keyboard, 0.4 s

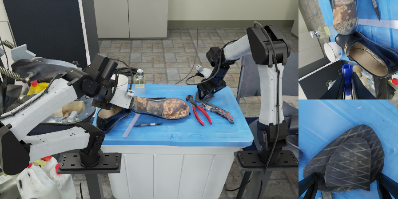R 278 680 1023, -19 95 26, 82 0 57, 83. L -133 530 776, 18 67 72, -24 74 -63, 12. Camera 702, 0 57 82, 100 0 0

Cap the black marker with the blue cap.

R> a11 r61 s23 k1 q7 l2 x10 L> x12
